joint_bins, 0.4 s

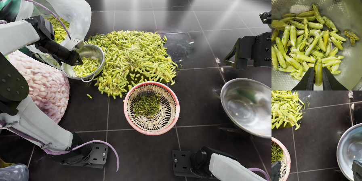R joints -14 74 90 -79 -7 -12, 272 -276 317, 48 1 -88, 0 -100 -1, 90. L joints 21 113 87 -51 17 43, 412 338 114, 31 -19 -93, -41 -91 5, 10. Camera 48 -2 562, 43 6 -90, 7 -100 -4

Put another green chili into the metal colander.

128 128 128 128 128 128 255 123 143 131 145 120 104 24
